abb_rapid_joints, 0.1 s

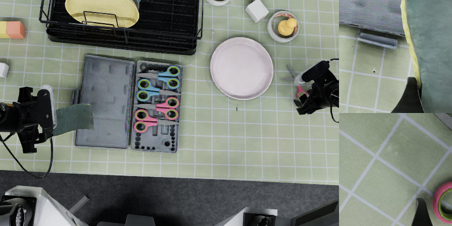R joints -24 119 -69 15 40 -75, 361 -432 16, 12 12 -99, 62 -79 -2, 46. L joints 8 82 -34 -32 48 105, 218 244 92, 7 -36 -93, -98 -20 1, 53. Camera 144 17 864, 16 -7 -98, 8 -99 9
T_ROB_R: MoveAbsJ [-24.2,118.8,-69.3,14.8,39.9,-74.7], vmax, fine, tool0;
T_ROB_R: g_MoveTo 46.3;
T_ROB_L: MoveAbsJ [7.7,82.4,-34.1,-32.0,48.0,105.3], vmax, fine, tool0;
T_ROB_L: g_MoveTo 52.9;

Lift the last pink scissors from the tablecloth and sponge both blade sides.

T_ROB_R: MoveAbsJ [-23.9,118.6,-68.0,14.8,38.3,-74.8], vmax, fine, tool0;
T_ROB_R: g_MoveTo 47.3;
T_ROB_L: g_MoveTo 12.8;
